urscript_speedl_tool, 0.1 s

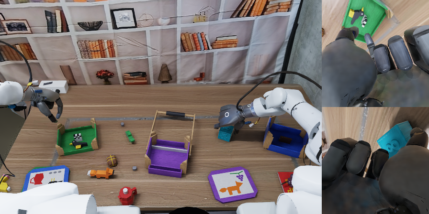R 291 911 830, 21 86 46, 91 0 -42, 68, tips -69 -125 233, -68 -207 232, -28 -136 138, -7 -141 132, 7 -152 120. L -423 765 754, 1 98 -18, -4 18 98, 16, tips -61 154 218, -61 178 218, -32 148 126, -15 158 120, 5 162 111. Camera 963, -1 68 73, 100 1 0

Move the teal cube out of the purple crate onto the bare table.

speedl(in_tool([0.000, 0.000, 0.000, 0.01, 0.00, -0.03]), a=5) # right
rq_move(61) # right
set_thumb([0.000, 0.000, 0.000]) # right
set_index([0.000, 0.000, 0.000]) # right
set_middle([0.000, 0.000, 0.000]) # right
set_ring([0.000, 0.000, 0.000]) # right
set_little([0.000, 0.000, 0.000]) # right
speedl(in_tool([0.000, 0.000, 0.000, 0.00, 0.00, 0.00]), a=5) # left
rq_move(207) # left
set_thumb([0.000, 0.000, 0.000]) # left
set_index([0.000, 0.000, 0.000]) # left
set_middle([0.000, 0.000, 0.000]) # left
set_ring([0.000, 0.000, 0.000]) # left
set_little([0.000, 0.000, 0.000]) # left
